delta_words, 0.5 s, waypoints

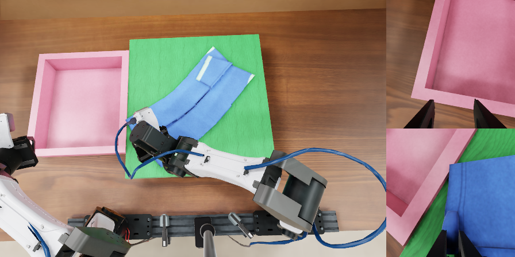R -163 785 225, -57 71 41, 78 30 55, 12. L -430 674 182, -14 77 62, 98 0 22, 32. Camera 885, -1 95 31, 100 1 0

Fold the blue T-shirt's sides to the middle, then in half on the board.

R left 19 up 12 away 25 cw 6 tipleft 4 close 12 L away 1 tipaway 0 open 1
